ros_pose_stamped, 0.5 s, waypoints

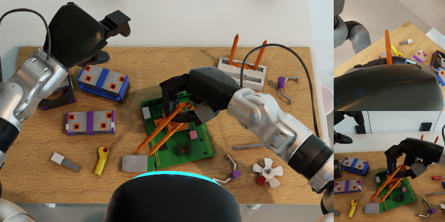R 276 21 167, -48 65 -59, 65 71 26, 0, tips -29 83 130, -25 88 123, -56 40 57. L 379 129 224, 41 -39 -82, 56 -60 57, 41, tips 4 58 133, 6 108 136, 43 42 57. Camera 0 0 859, 38 4 -92, 9 -100 -1
right_pose: {position: {x: 0.2756, y: 0.0209, z: 0.1675}, orientation: {x: -0.269, y: -0.850, z: -0.269, w: 0.365}}
right_gripper: {position: 0.0000}
right_thumb: {thumb_x: -0.0287, thumb_y: 0.0829, thumb_z: 0.1301}
right_index: {index_x: -0.0251, index_y: 0.0883, index_z: 0.1229}
right_middle: {middle_x: -0.0563, middle_y: 0.0404, middle_z: 0.0568}
left_pose: {position: {x: 0.3792, y: 0.1292, z: 0.2238}, orientation: {x: 0.885, y: 0.356, z: 0.125, w: 0.272}}
left_gripper: {position: 0.0414}
left_thumb: {thumb_x: 0.0044, thumb_y: 0.0584, thumb_z: 0.1328}
left_index: {index_x: 0.0062, index_y: 0.1084, index_z: 0.1360}
left_middle: {middle_x: 0.0435, middle_y: 0.0421, middle_z: 0.0570}

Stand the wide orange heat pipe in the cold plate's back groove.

right_pose: {position: {x: 0.2873, y: 0.0349, z: 0.1761}, orientation: {x: -0.298, y: -0.843, z: -0.279, w: 0.350}}
right_thumb: {thumb_x: -0.0287, thumb_y: 0.0828, thumb_z: 0.1301}
right_index: {index_x: -0.0252, index_y: 0.0886, index_z: 0.1230}
left_pose: {position: {x: 0.3792, y: 0.1292, z: 0.2239}, orientation: {x: 0.885, y: 0.355, z: 0.125, w: 0.272}}
left_gripper: {position: 0.0469}
left_thumb: {thumb_x: 0.0043, thumb_y: 0.0587, thumb_z: 0.1327}
left_index: {index_x: 0.0062, index_y: 0.1081, index_z: 0.1359}
